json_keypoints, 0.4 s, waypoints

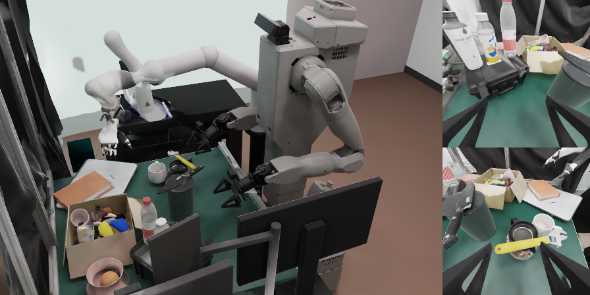R 437 -147 215, 87 20 -44, 22 -98 -1, 78. L 439 256 227, 94 2 -35, 2 -100 1, 89. Camera 873 1507 1388, -27 -78 -56, -94 33 0
{"right": {"points": [331.7, -171.2, 268.6, 426.0, -99.6, 215.8, 447.3, -194.9, 215.1]}, "left": {"points": [326.9, 253.9, 269.2, 440.3, 201.2, 227.3, 438.1, 310.6, 226.8]}}

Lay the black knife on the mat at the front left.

{"right": {"points": [344.9, -97.6, 286.7, 423.4, -16.0, 228.5, 457.9, -93.9, 228.2]}, "left": {"points": [326.9, 253.9, 269.2, 440.3, 201.3, 227.3, 438.1, 310.5, 226.8]}}
